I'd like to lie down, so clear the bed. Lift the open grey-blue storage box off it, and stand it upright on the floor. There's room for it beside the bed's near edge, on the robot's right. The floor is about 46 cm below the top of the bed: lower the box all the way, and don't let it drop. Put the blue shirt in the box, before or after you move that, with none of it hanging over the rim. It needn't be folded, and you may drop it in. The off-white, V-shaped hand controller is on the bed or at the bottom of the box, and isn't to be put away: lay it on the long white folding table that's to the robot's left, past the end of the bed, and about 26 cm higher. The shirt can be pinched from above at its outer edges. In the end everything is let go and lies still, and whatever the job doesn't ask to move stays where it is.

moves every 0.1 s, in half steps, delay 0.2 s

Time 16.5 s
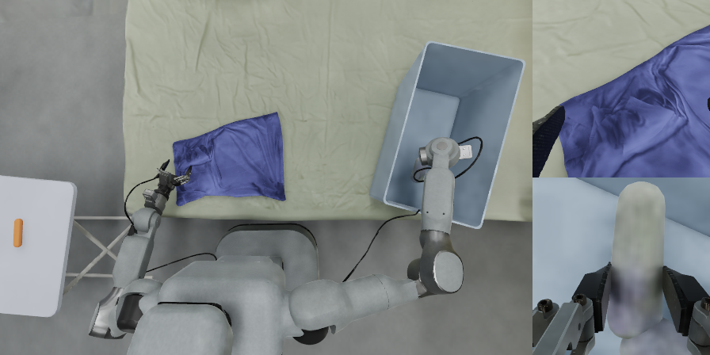C583 R634803283534594504513499401039e586706195 L371808284522558579597499474101e342735139

R488452530508494498490
R488452530508492498490
R487442533507490497490
R484430541509490496490
R488450530507492497490
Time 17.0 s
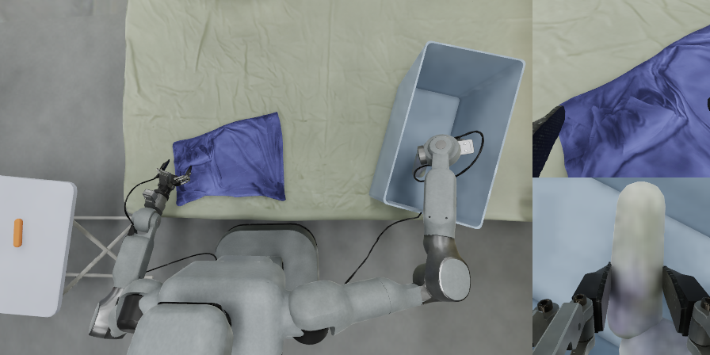C583 R630790290536593512520505402039e588702192 L371808284522558579597499474101e342735139

R489452527507492497490
R486442531509490496490
R482428542512490497490
R489448529508492498490
R489452527507492497490
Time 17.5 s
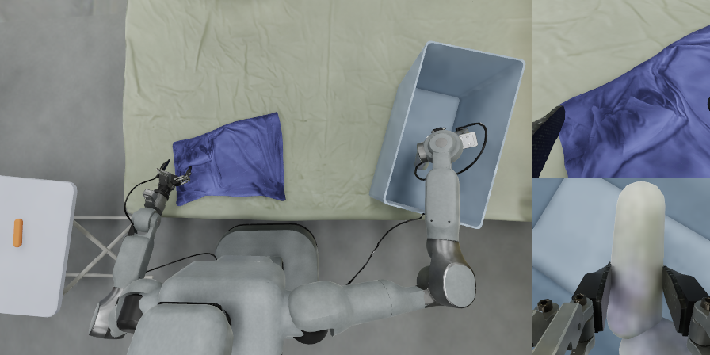C583 R627777298537590521528510405039e589698191 L371808284522558579597499474101e342735139

R486442531507492497490
R481428540510490498490
R489448529509492496490
R490450527507492497490
R486442531507490497490
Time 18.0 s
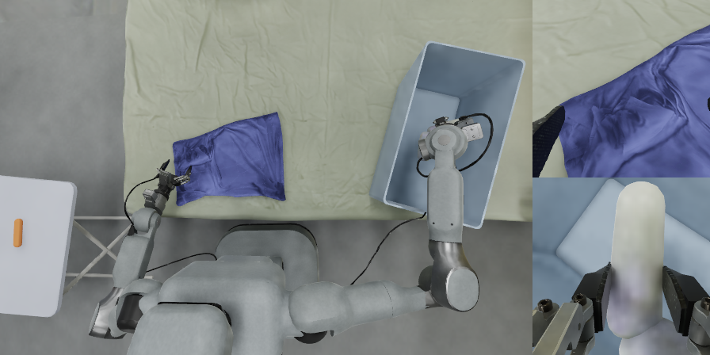C583 R623764305538588529535516408039e589696191 L371808284522558579597499474101e342735139

R484428541512490497490
R487450528508494498490
R486452527507494497490
R479444534509492496490
R474432543513490498490
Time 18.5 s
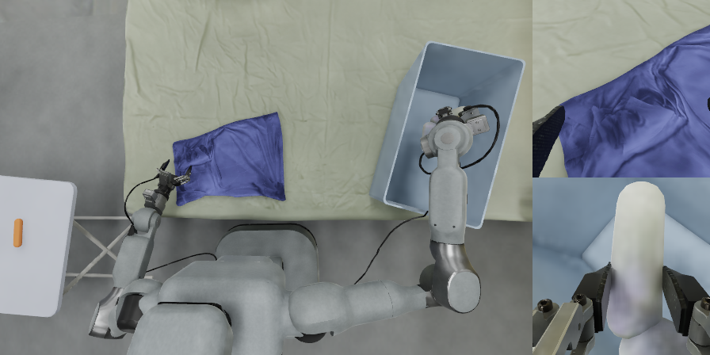C583 R621752311538585537542520411039e589695192 L371808284522558579597499474101e342735139

R483452530508492498490
R476458529507496501490
R462456538510496502490
R453446546512496503490
R472462529510498502490
